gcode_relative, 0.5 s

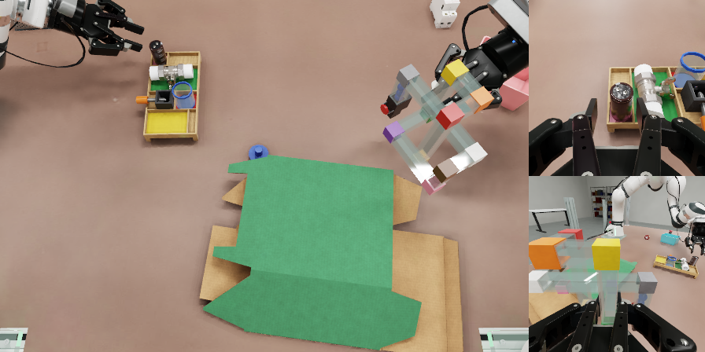R 431 -308 201, -41 80 -44, 89 46 1, 24. L 660 258 100, 3 -84 -54, -100 -2 -2, 44. Camera 20 -6 834, 40 -1 -92, -1 -100 1

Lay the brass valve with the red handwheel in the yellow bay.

T1 G91 G1 X0.0 Y0.0 Z0.0 A0.0 B0.0 C0.0 S0.0
T2 G91 G1 X-47.4 Y64.6 Z35.8 A4.9 B0.4 C0.5 S46.7
